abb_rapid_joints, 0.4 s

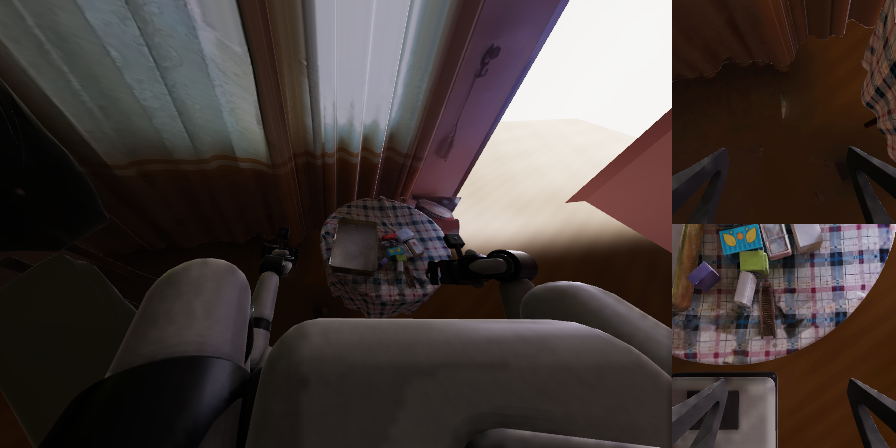R joints 30 27 25 -148 51 89 19, 371 -280 181, 43 0 -90, 0 -100 0, 89. L joints 17 16 2 -109 -4 43 -3, 529 283 78, 71 14 -69, -3 -97 -22, 89. Torso joints 508. Base. Camera 65 61 722, 70 0 -72, 0 -100 0
T_ROB_R: MoveAbsJ [30.3,27.5,25.1,-148.0,51.2,89.1,19.2], vmax, fine, tool0;
T_ROB_R: g_MoveTo 89.2;
T_ROB_L: MoveAbsJ [17.4,15.7,2.4,-109.0,-4.2,42.5,-2.5], vmax, fine, tool0;
T_ROB_L: g_MoveTo 89.2;
Set_torso [508.0];
Set_base [0.0,0.0,0.0];

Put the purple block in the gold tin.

T_ROB_L: g_MoveTo 89.8;
Set_base [18.7,8.0,0.0];
